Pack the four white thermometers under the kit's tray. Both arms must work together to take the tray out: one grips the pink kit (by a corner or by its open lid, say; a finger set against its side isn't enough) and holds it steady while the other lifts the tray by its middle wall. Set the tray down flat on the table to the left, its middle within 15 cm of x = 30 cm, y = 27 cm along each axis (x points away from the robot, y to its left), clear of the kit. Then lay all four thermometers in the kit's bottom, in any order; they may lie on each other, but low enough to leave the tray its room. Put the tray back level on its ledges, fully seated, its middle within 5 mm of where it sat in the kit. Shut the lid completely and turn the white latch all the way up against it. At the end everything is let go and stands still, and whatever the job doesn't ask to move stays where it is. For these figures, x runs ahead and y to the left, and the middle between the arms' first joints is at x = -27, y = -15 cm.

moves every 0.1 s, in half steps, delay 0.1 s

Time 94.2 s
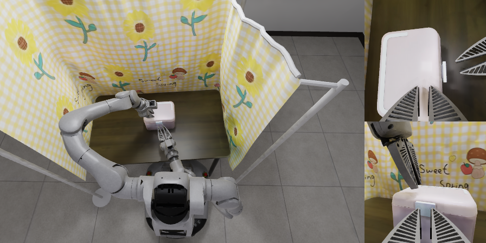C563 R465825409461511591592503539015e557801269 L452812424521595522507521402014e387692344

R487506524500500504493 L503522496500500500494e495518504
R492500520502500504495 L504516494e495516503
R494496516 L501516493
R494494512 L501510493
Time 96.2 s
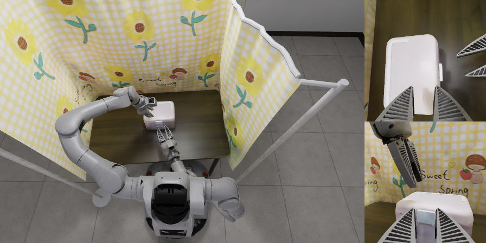C563 R467816405460509591591505540037e560800265 L452801422521595522507521402039e386689341

R504504498 L501494502e496506500
R502504499 L502496499e495508498
R502504499 L496504497
hold
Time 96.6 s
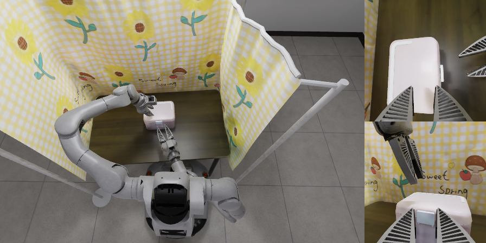C563 R467816404460510591591504540038e561799264 L453799423521595522507521402040e386689341

hold
hold
hold
hold
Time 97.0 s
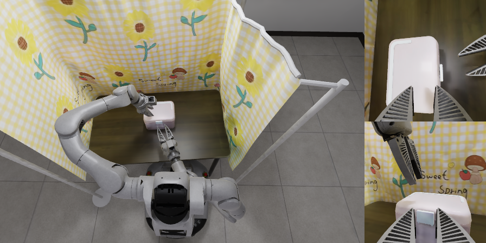C563 R467816404460510591592504540038e561799264 L452800423521595521507520402040e386689341

hold
hold
hold
hold
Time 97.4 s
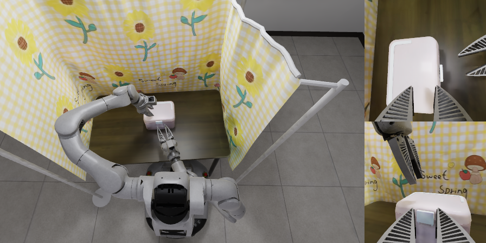C563 R467816404460510591592504540038e561799264 L452799423521595521507520402040e386689341

hold
hold
hold
hold
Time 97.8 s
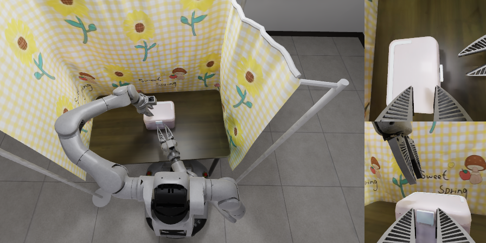C563 R467816404460510591592504540038e561799264 L452799423521595521507520402040e385689341

done
